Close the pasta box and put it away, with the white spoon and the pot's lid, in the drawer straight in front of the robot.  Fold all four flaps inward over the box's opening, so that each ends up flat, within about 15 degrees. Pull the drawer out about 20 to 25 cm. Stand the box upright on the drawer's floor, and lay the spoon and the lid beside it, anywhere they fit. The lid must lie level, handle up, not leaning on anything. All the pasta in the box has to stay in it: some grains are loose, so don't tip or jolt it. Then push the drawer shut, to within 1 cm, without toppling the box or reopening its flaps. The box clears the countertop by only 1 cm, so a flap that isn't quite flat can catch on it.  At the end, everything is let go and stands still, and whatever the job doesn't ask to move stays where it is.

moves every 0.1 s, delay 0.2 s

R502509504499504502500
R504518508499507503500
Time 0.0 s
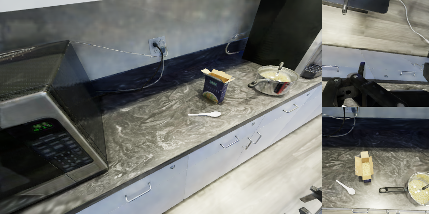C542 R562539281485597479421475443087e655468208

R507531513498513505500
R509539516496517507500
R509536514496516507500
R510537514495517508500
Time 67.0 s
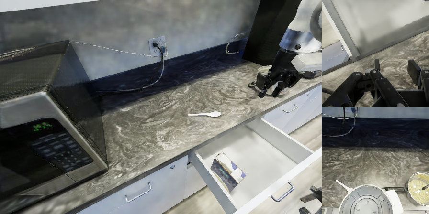C542 R593582348497600501400497499047e634466247

R527487528499512497500
R527487529499513497500
R529485533499514498500
R524487527499512498500
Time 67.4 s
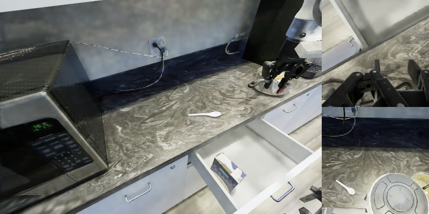C542 R602577357498600501400498509047e634466250

R525487528499512498500
R526486529499513498500
R529484533498514498500
R524487527498512498500
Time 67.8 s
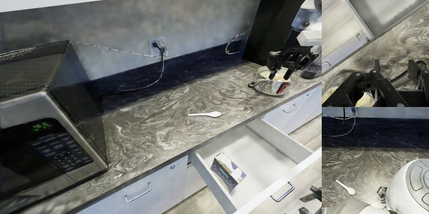C542 R609573365498600502402498519047e633467253

R525487529499512498500
R525487531499513498500
R529485534499514498500
R524488528498512498500
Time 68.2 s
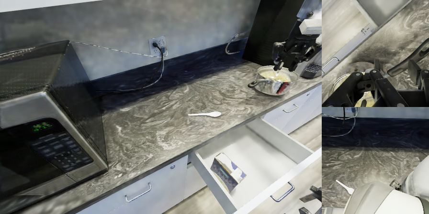C542 R616569373498600502404498528047e632469258

R526487529498513498500
R526486531498514498500
R530484535499515498500
R525487529499512498500
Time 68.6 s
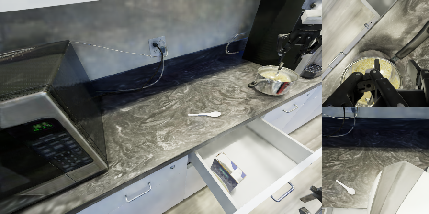C542 R623565380498600501407498537047e632471263

R526488530499512498500
R527487532498513498500
R530486536498515498500
R525489530499513497500
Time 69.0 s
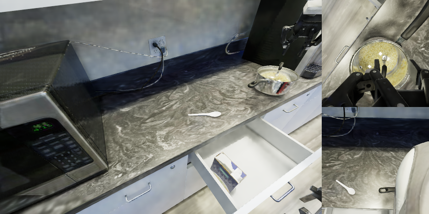C542 R630561388498600501411497546047e631474269

R523501528499511497500
R519510524499510497500
R517515522498510497500
R516515519498510497500
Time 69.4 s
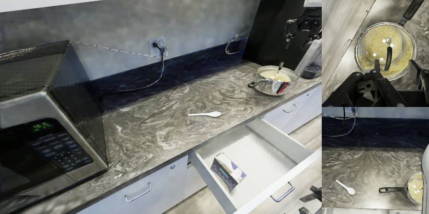C542 R638559397498600502416497554047e631479277

R514511516499508497500
R510509511499507498500
R506508507499505498500
R505507505499505498500
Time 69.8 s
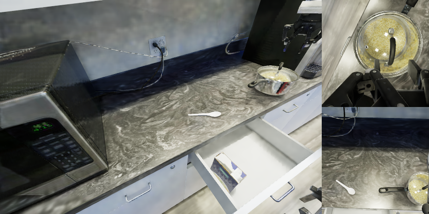C542 R642564402498600501419498558047e630483282

R504507503500504498500
R504507503500504498500
R504507504500504498500
R504506504501504498500
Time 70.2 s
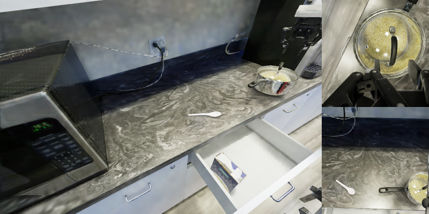C542 R642567402498600500419499559047e630485284

R504504504501504498500
R504502504501504498500
R504500503501504498500
R504500503501504498500
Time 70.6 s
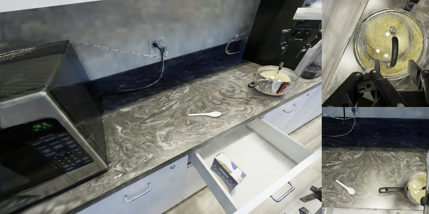C542 R642569402498600499419499559047e630485284

R503499503501504498500
R503499503501504498500
R503499503501504498500
R503499503501504498500
R503499503501504498500
R503500503501503498500
R503500502501502498500
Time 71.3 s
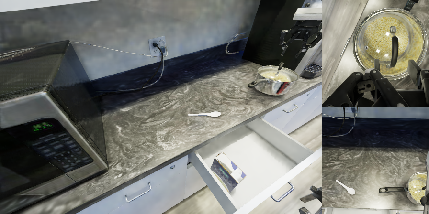C542 R642569403498600500420499561047e630485284

hold
hold
hold
hold
